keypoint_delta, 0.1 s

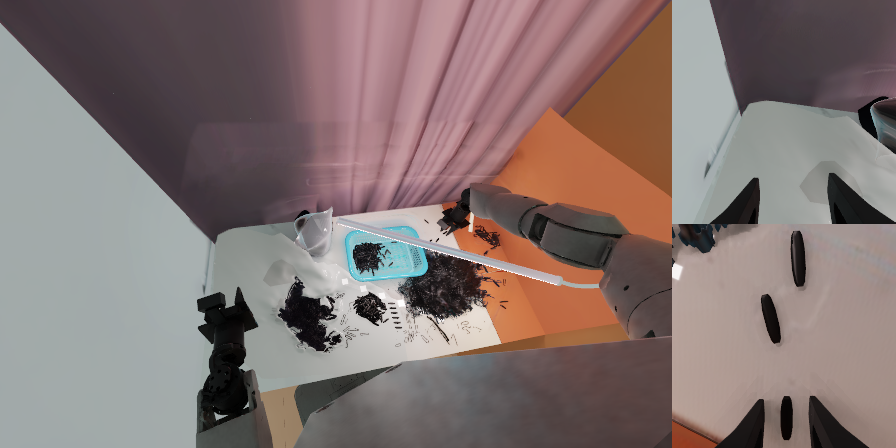R 485 901 510, -17 96 -21, -54 9 84, 26. L -251 584 151, -32 38 87, 94 0 34, 39. Base. Head -26 58. Camera 914, 1 85 52, 100 -1 0

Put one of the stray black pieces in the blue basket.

R500500500497501504502500496 L500500500504500502496500498 B500500500
